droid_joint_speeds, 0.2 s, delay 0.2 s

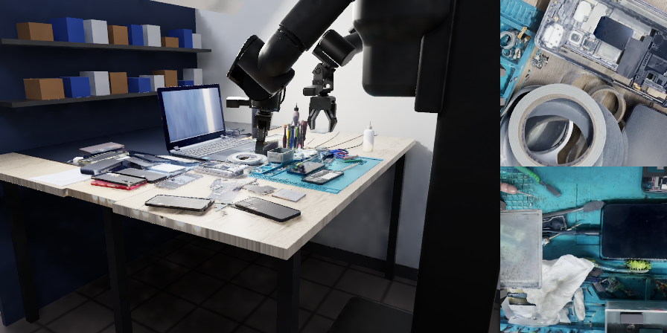R joints -62 -65 99 -138 -16 73 38, 269 -247 121, -1 0 -100, 100 -1 -1, 63. L joints -38 22 -74 -94 124 -1 80, 389 -1 79, 17 -5 -98, 41 -91 12, 18. Camera -266 1089 352, 52 -82 -26, -84 -54 0

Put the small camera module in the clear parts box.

[0.00, 0.00, 0.00, 0.00, 0.00, 0.00, 0.00, 0.44, -0.06, 0.16, -0.14, -0.09, 0.05, -0.55, 0.07, 0.84]
